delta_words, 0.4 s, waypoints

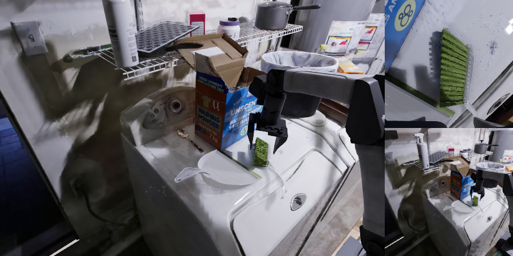R 247 478 568, 1 100 10, 97 1 -26, 74. Camera 564, 1 57 82, 100 -1 0

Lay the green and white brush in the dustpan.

R down 59 away 2 tipnear 1 open 1
